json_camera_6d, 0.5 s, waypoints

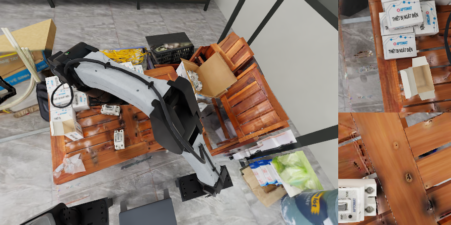R -196 -45 536, 4 17 99, 100 -3 -4, 87. L -366 -36 271, -24 -4 97, 96 -15 23, 98. Camera 583, 15 -44 -88
{"right": {"position": [-0.196, -0.045, 0.536], "rotation": [-0.025, -0.985, 0.168, 0.999, -0.031, -0.035], "gripper": 0.087}, "left": {"position": [-0.366, -0.036, 0.271], "rotation": [-0.139, -0.987, -0.074, 0.961, -0.153, 0.231], "gripper": 0.098}}

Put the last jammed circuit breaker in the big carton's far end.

{"right": {"position": [-0.217, -0.034, 0.550], "rotation": [0.010, -0.992, 0.128, 0.998, 0.001, -0.068], "gripper": 0.088}, "left": {"position": [-0.366, -0.036, 0.271], "rotation": [-0.139, -0.987, -0.076, 0.961, -0.153, 0.230], "gripper": 0.098}}
